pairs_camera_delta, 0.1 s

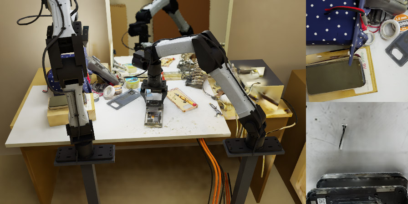R 5 -7 1312, 0 82 58, 100 4 -6, 69. L -306 -217 1107, -3 45 89, 100 -4 5, 98. Camera 788, 0 -81 -58

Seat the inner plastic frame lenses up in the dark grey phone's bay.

R: position x=+4 y=+9 z=+2 rotation rx=-0.8 ry=+0.3 rz=-1.1 grip=-7 | L: position x=+0 y=+0 z=+0
